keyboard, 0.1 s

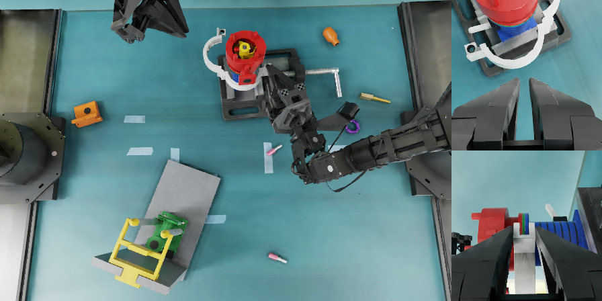R 80 558 287, -34 0 94, 0 100 0, 17. L -89 491 339, 61 76 -23, -35 0 -94, 7. Camera 673, -2 97 23, 100 2 0

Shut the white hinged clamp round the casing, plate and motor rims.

R> f1 x14 L> x1
